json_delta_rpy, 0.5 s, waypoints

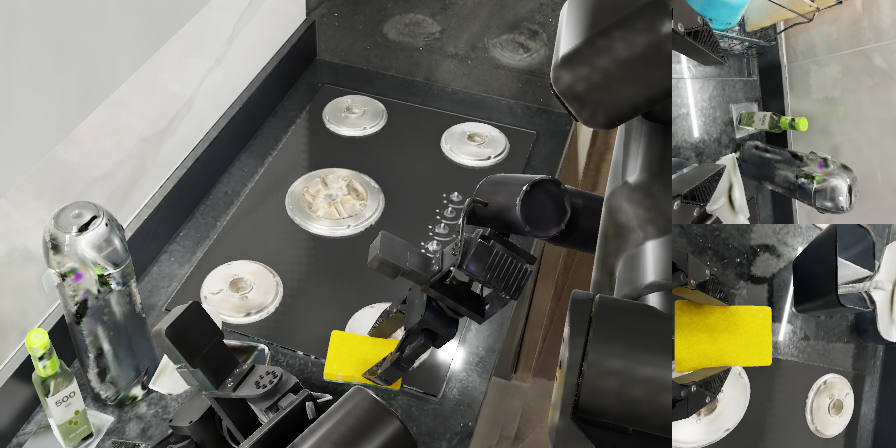R 303 -71 67, 53 11 -84, 20 -98 0, 69. L 479 212 238, 80 -16 -58, -19 -98 0, 103. Camera 101 632 1019, 25 -68 -69, -94 -34 0

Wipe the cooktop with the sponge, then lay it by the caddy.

{"right": {"position": {"x": 18.1, "y": 55.6, "z": -16.3}, "rotation": {"roll": -0.1, "pitch": -0.3, "yaw": 2.3}, "grip": 0.56}}
